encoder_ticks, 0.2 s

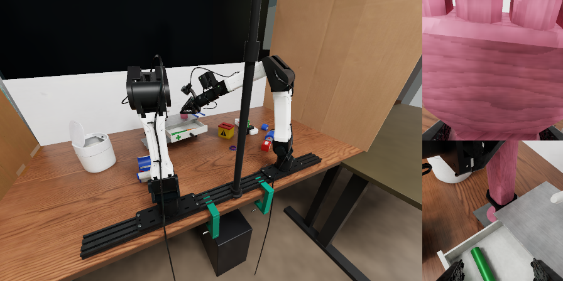R joints 28 101 74 -5 -32 -19, 399 63 224, 39 80 -47, 90 -44 0, 46. L joints -9 94 49 37 -19 -5, 489 225 248, 98 17 -14, 17 -98 2, 48. Camera -386 284 528, 77 -37 -51, -43 -90 0
2366,3199,2885,1996,1686,1837,46,1942,3121,2608,2465,1835,1996,48

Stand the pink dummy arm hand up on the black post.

2366,3199,2885,1996,1686,1837,46,1943,3131,2600,2464,1836,1997,36
